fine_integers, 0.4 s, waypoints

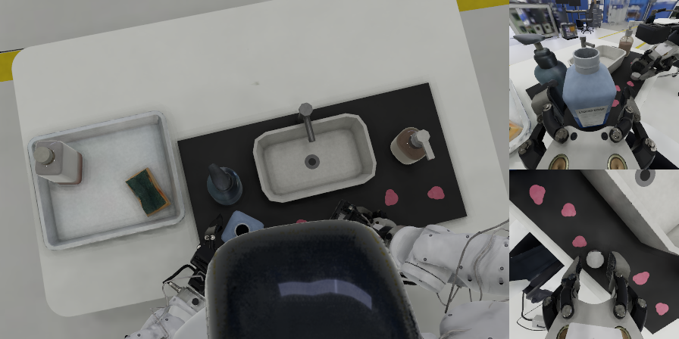R 207 -190 35, 34 41 -84, 77 -64 1, 48. L 226 28 108, 71 -70 -7, -70 -72 0, 102. Camera 160 20 1348, 15 -2 -99, -16 -99 0
20695,-18963,3476,-25419,-12019,-7427,4827,22635,2766,10839,18427,-7507,17103,10238

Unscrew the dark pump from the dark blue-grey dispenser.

20388,-19194,4625,-25417,-12018,-7418,5306,21731,3600,11219,18435,-7510,17095,10290
